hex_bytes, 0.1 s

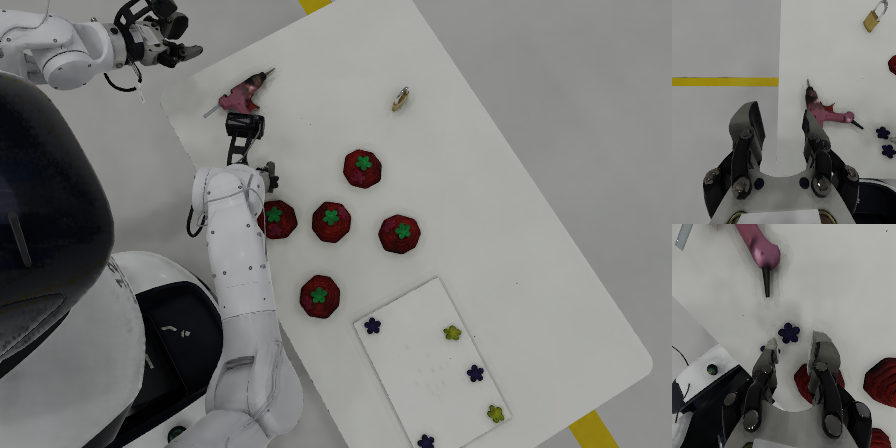R -155 1070 317, 5 91 41, 99 0 -12, 39. L -274 954 549, 69 58 44, 53 0 -85, 55. Camera 1107, 0 98 20, 100 0 0

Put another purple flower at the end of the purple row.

7E186B7657F381081E9FD8008008008008008008B4
